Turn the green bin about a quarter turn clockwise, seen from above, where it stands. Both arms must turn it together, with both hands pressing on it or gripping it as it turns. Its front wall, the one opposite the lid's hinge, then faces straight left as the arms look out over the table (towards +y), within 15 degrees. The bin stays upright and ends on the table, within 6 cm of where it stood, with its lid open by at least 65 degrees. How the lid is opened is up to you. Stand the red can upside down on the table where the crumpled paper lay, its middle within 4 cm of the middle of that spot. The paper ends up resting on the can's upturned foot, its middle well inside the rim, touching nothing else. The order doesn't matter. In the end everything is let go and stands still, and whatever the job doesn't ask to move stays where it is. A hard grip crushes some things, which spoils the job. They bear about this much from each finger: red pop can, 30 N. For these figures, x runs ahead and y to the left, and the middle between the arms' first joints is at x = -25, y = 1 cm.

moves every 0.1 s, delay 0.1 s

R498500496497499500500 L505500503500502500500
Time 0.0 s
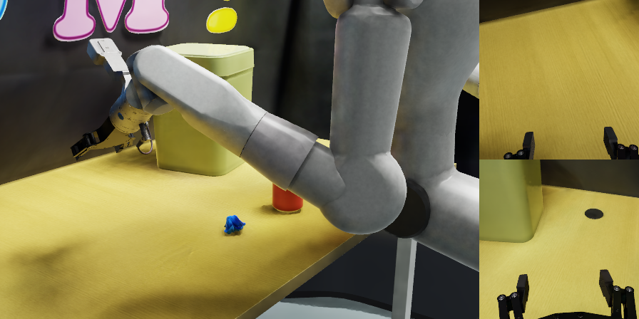C517 R568581652406527523524500597071e647568558 L435582521451559564579499562071e536576459

R497501492495498501500 L509501507499505500500
R494501484490496502500 L519501514498510501500
R491503477485495503500e519488504 L526501519497514501500
R490503474483494503500e523486506 L530502521497516500500
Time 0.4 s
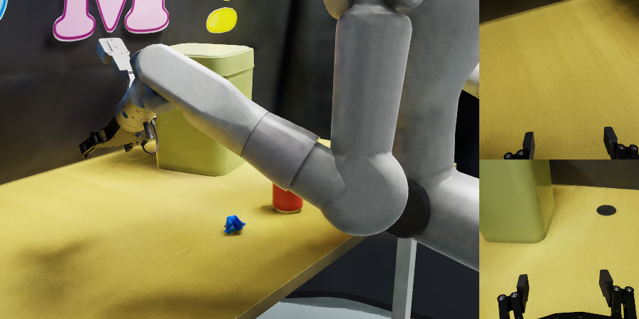C517 R566580647404524516520515597071e648567559 L442582526459560568586500552071e536575456

R492508472483492500500 L530502521496516501500
R495504482490495500500 L519501513497509501500e494494482
R494503483490496502500 L520501513498510501500e492493480
R492502477485495503500e513490506 L527503516497514501500
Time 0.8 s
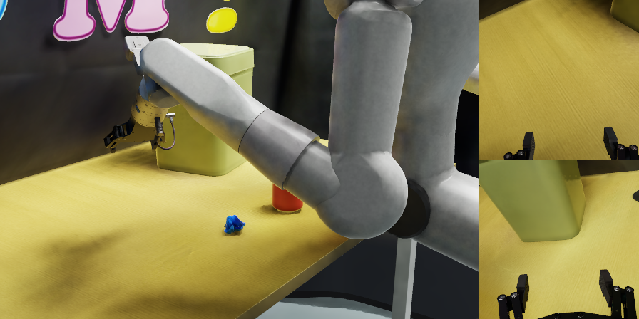C517 R563582638403525503512533594071e654563560 L451583532470562572593503536071e533573450

R494503484489496502500e516488507 L519502512498510500500
R497505483489495499500 L520501511498510500500
R494501478485494501500 L527501514497513501500e485490482
R492499474483494503500 L532502516496516501500e481487478
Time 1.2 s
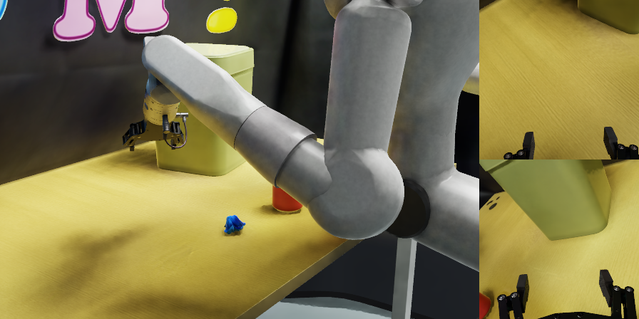C517 R560581630403521492504551586071e657561562 L461583538483564575598504520071e530571445

R492498475482494503500e509492508 L532504513495517501500
R491498475482493503500e511490510 L533502514497517501500
R493502474483493501500 L532502514497516501500
R493499475482493502500 L532502513497516501500e475484487
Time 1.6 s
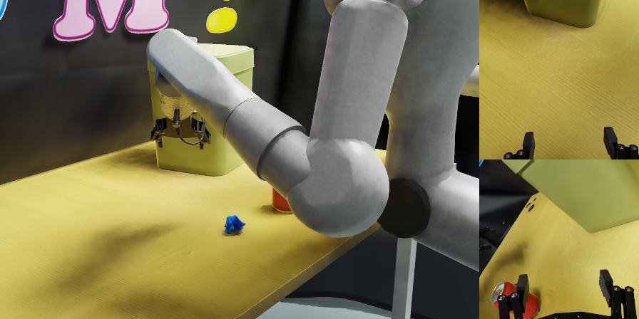C517 R557580620403513479494571570071e659559565 L474585543499568573600505496071e522566439

R493496476482493503500 L531501511497517501500e471480486
R493495479483494504500e505494510 L530503506495517502500
R493494479483494504500e506493511 L530502507496516501500
R496498478483493501500 L529502507497516501500
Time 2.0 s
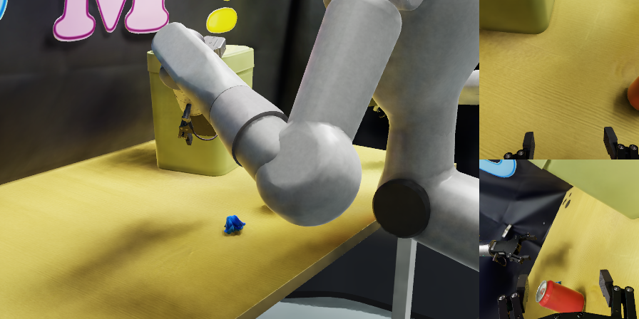C517 R554577611405500469484586549071e659559567 L487585547515572568596505473071e513560436

R495495478482493502500 L529502506497517501500e473482498
R494493480482493503500 L529502505497516501500e470479498
R493493481482494504500e503494513 L526504502496516502500
R494493483482494503500e505492516 L527502502496516501500
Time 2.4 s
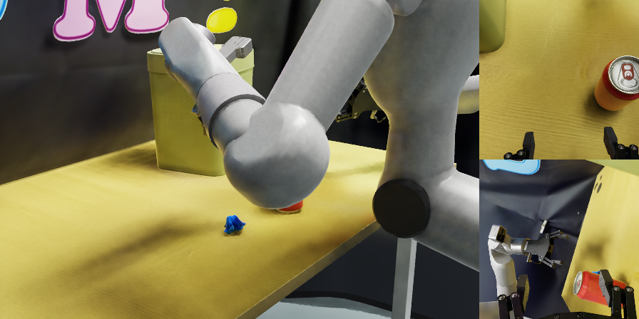C517 R551574603409485462475594523071e659558569 L500586549530574560587504451071e504555437

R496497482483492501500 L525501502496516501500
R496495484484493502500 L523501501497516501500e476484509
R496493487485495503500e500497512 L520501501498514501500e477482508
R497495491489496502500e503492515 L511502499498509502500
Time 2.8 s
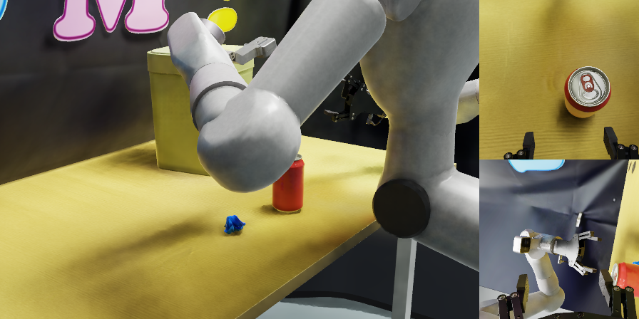C517 R550571597413472459471596498071e660557573 L509587549541577549575502433071e497551442

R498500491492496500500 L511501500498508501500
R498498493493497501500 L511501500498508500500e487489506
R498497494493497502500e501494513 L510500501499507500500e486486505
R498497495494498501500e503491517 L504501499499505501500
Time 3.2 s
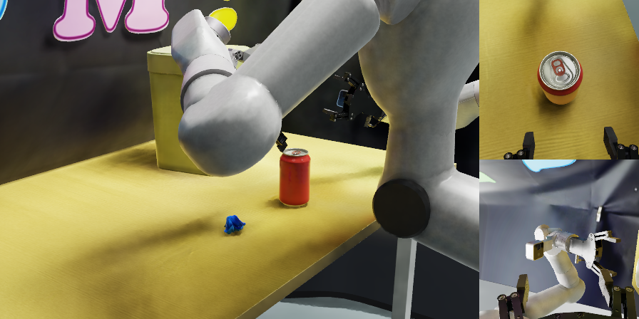C517 R549570594416466459469594486071e660555577 L514587549546578542567501426071e493548444

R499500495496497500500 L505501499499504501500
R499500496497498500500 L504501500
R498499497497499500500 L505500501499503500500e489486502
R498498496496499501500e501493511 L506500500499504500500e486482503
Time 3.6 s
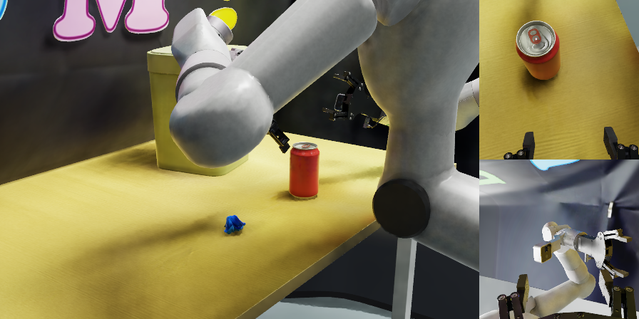C517 R549569593417464458470593480071e660553581 L517587549548578540563500423071e490545445

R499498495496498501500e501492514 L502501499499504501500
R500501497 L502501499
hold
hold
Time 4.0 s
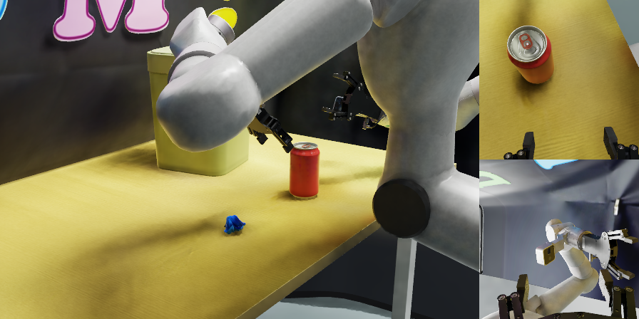C517 R549569591418462458469592477071e660552583 L517587549549579537561500421071e487542447

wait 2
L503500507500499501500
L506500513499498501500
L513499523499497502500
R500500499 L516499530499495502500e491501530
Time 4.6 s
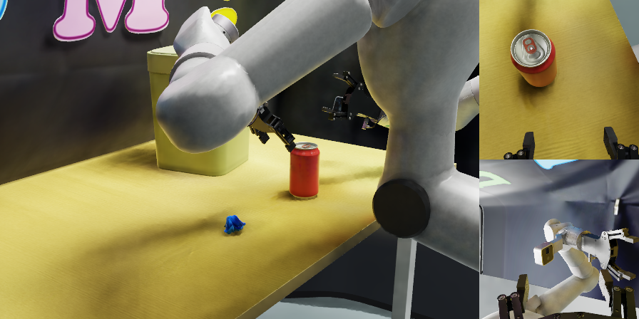C517 R549569591418462458469592477071e660552584 L519588554546580538564500423071e486543451

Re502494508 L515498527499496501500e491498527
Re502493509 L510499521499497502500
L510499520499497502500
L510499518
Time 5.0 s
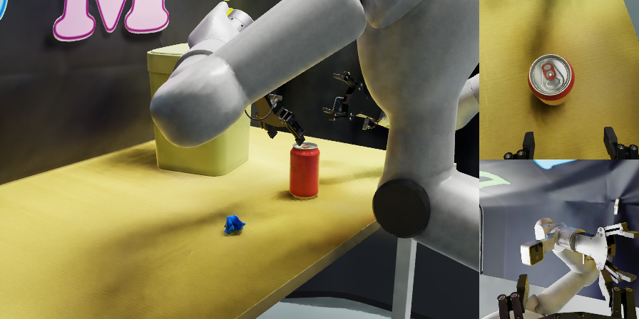C517 R549569591418462458470592476071e661551585 L525587563542582539568500427071e485544460

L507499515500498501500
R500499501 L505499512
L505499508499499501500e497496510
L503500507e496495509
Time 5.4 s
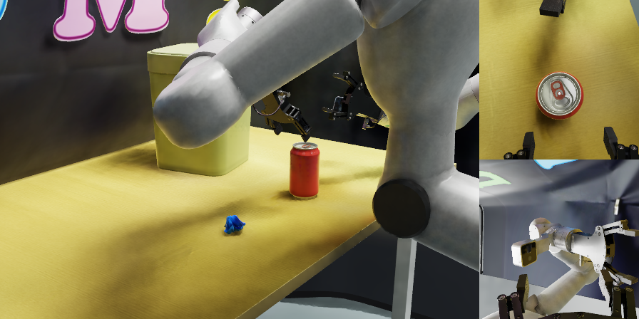C517 R549569591418462458469592477071e661550586 L528587568541582539569500428071e485545466

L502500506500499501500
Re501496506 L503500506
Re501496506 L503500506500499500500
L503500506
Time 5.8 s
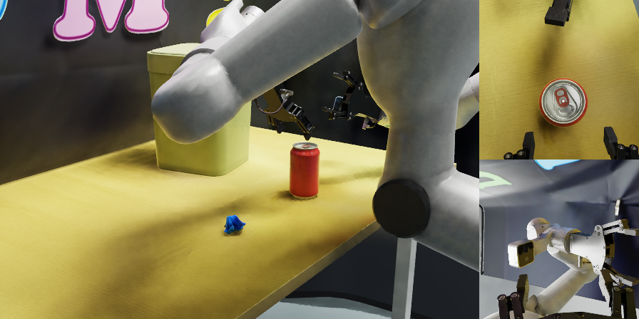C517 R549569591418462458469592476071e661550586 L529587571540583539570500429071e484545469

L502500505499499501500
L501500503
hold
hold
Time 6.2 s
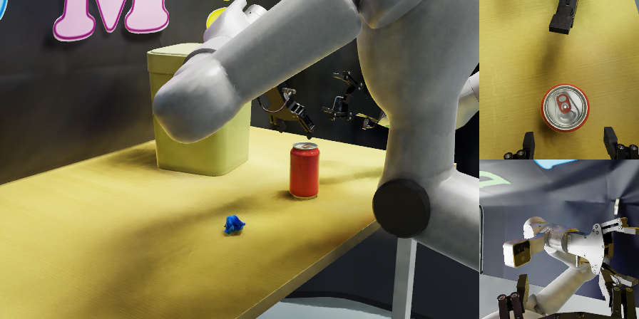C517 R549569591418462458470592476071e661549587 L529587572539583539571500429071e485545471

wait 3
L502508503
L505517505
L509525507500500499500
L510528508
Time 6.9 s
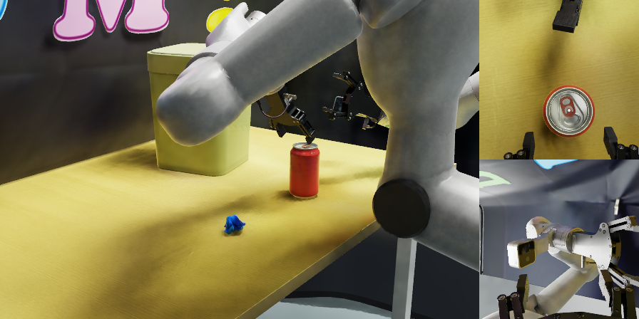C517 R549569591418462458469592476071e661549587 L530591574538583540571501430071e486547472

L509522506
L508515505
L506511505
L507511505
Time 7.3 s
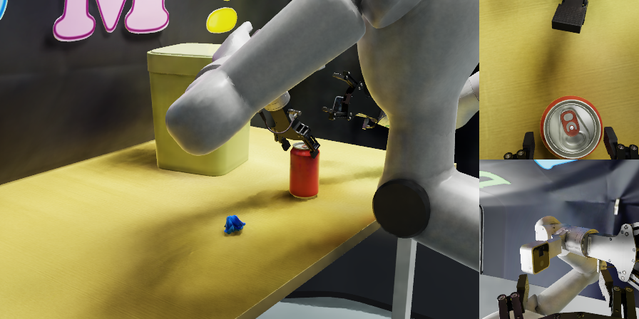C517 R549569591418462458469592476071e661549587 L533599577539583540571500430071e489551474

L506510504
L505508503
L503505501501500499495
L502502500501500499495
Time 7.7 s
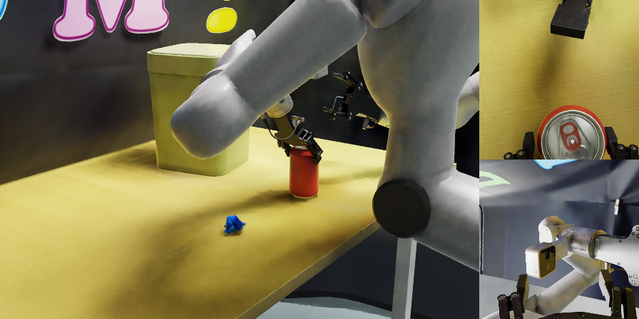C517 R549569591418462458469592476071e661549587 L535602578539583540571500430070e490552475

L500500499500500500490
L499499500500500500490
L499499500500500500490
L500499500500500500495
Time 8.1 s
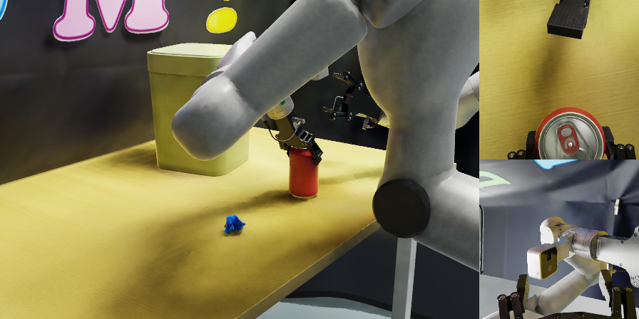C517 R549569591418462458469592476071e661549587 L535603578539583540571500430065e491553475

L500500500500500500495
L499492499500500500495
L497485497500500500505
L494474495503500498500
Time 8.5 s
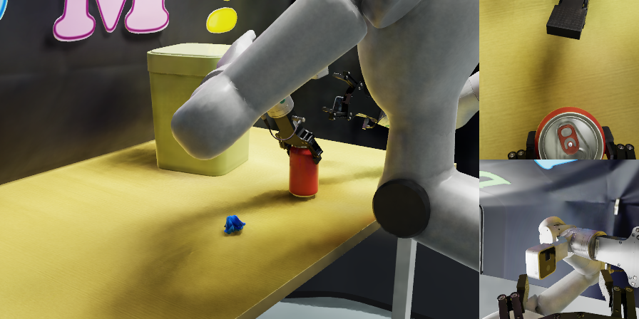C517 R549569591418462458469592476071e661549587 L535601577539583540571500430064e490552474

L492468492505499496500
L491471490510498494500
L492477488514499491500
L492483485514498489500
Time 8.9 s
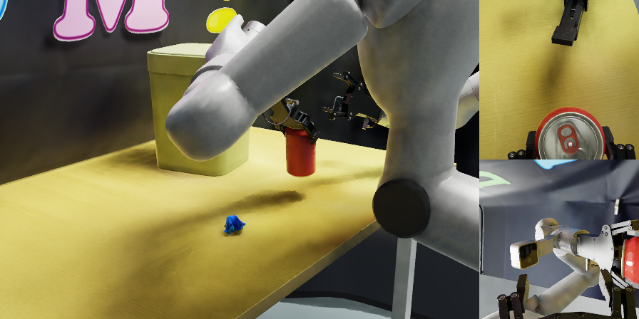C517 R549569591418462458469592476071e661549587 L532588574546573551572503430065e490551464

L490484485514497489500
R499500499 L491484485515498489500
R499500498 L491485486515498489500
R495501493 L491485486514498489500
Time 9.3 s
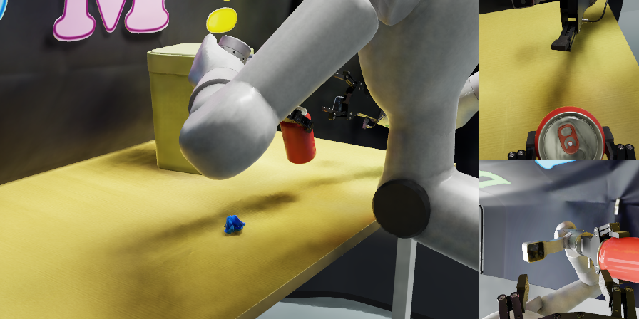C517 R548569591418462458469592477071e661550587 L528580569555551566574507433065e495552447

R492502489 L490486485514498489500
R488501484 L489487485514497489500e519502475
R486501481 L490487485514497488500e519504479
R485501479 L491486486514498488500
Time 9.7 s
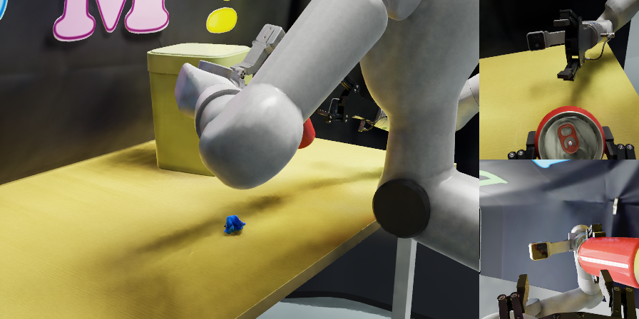C517 R544570585417462458470592477071e660552584 L525572563560525576577509436065e501551436

R485501480499501501500 L490486486514498489500
R486501481 L490486487514498489500
R487501482 L492489488512498490500
R490500487 L494493492508499493500
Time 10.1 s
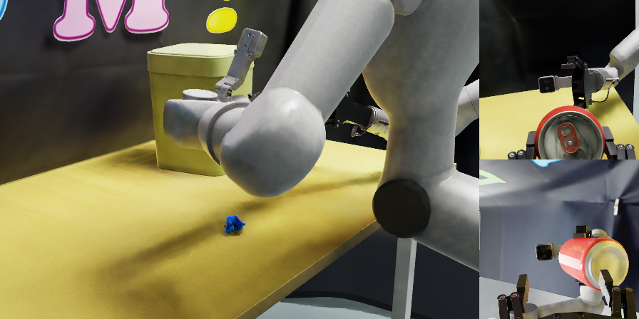C517 R539570578417462459469592476071e658555581 L521566558560501580579510440065e506553432

R492500490 L496494494507499494500
R493501491 L495493495507499495500
R494501491 L497495495506499495500
R495501493 L497495496505499496500
